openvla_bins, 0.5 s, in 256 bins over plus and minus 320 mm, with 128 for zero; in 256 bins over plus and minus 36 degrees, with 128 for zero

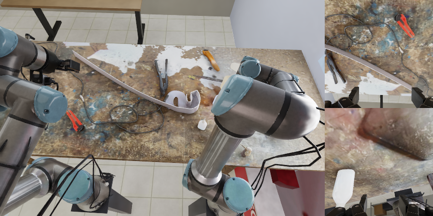R 307 64 998, -32 91 27, 88 39 -29, 57. L -360 -143 746, 4 2 100, -100 -2 4, 88. Camera 993, 0 -50 -86

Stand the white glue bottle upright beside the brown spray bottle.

118 121 129 136 136 141 167 128 128 128 128 128 128 255
